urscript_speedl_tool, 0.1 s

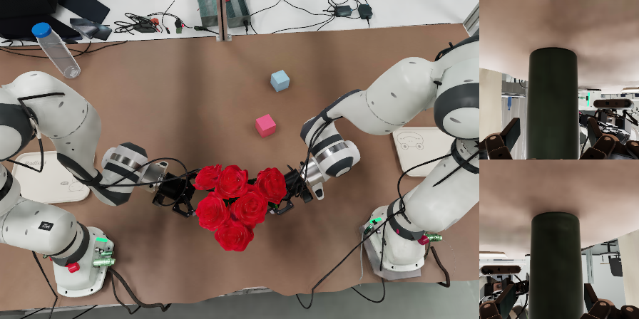R 51 964 314, -86 34 -38, 41 0 -91, 82. L -109 964 312, 89 34 -32, 34 0 94, 82. Camera 1085, -1 90 44, 100 1 0

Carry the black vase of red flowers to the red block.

speedl(in_tool([-0.006, 0.007, 0.103, 0.24, 0.01, 0.08]), a=5) # right
rq_move(17) # right
speedl(in_tool([-0.006, -0.010, 0.104, -0.25, 0.02, -0.12]), a=5) # left
rq_move(17) # left
